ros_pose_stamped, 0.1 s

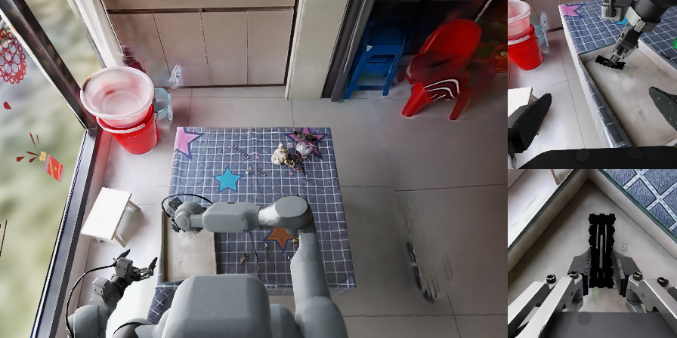R 457 231 34, 24 25 -94, 74 -67 1, 26. L 303 326 155, 79 -23 -57, -27 -96 2, 100. Camera 4 -39 1291, 50 -3 -87, -1 -100 2
right_pose: {position: {x: 0.4570, y: 0.2313, z: 0.0337}, orientation: {x: -0.900, y: -0.399, z: -0.162, w: 0.068}}
right_gripper: {position: 0.0261}
left_pose: {position: {x: 0.3029, y: 0.3264, z: 0.1553}, orientation: {x: 0.879, y: -0.118, z: 0.457, w: 0.072}}
left_gripper: {position: 0.1004}

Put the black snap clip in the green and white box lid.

right_pose: {position: {x: 0.4572, y: 0.2341, z: 0.0269}, orientation: {x: -0.900, y: -0.398, z: -0.162, w: 0.070}}
right_gripper: {position: 0.0000}
